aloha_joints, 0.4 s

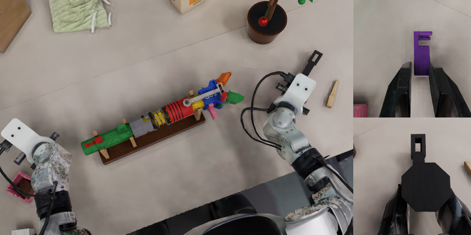R joints -10 -37 21 10 59 -4 -60, 318 -348 29, 58 -73 -36, -79 -62 0, 22. L joints -39 47 -24 34 -80 31 45, 395 324 31, 57 44 -70, 58 -81 -4, 15. Camera 66 65 940, 28 -10 -96, -33 -94 0
[-0.681, 0.813, -0.427, 0.593, -1.388, 0.534, 0.789, 0.19, -0.182, -0.642, 0.361, 0.183, 1.030, -0.070, -1.055, 0.27]

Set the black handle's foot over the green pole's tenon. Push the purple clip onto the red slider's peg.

[-0.610, 0.896, -0.442, 0.199, -1.355, 0.540, 0.985, 0.00, -0.146, -0.774, 0.336, -0.073, 1.131, 0.074, -1.135, 0.00]
